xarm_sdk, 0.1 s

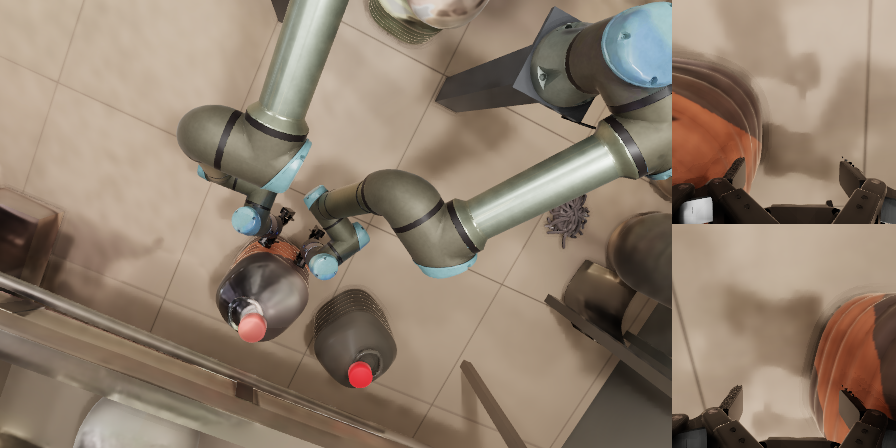R -682 -40 132, -13 17 -98, -98 12 15, 87. L -666 43 152, -16 -37 -91, 98 -20 -10, 87. Camera -314 85 1531, -18 -14 -97, 43 -90 5
right.set_servo_cartesian([-682.4, -40.5, 132.4, 171.3, 8.8, -98.5])
right.set_gripper_position(846)
left.set_servo_cartesian([-666.0, 42.9, 151.5, -174.0, 23.1, 80.9])
left.set_gripper_position(842)

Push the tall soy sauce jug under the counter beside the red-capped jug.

right.set_servo_cartesian([-692.1, -37.7, 143.3, 170.6, 9.0, -98.6])
right.set_gripper_position(850)
left.set_servo_cartesian([-677.0, 45.3, 161.1, -173.2, 23.3, 81.1])
left.set_gripper_position(845)
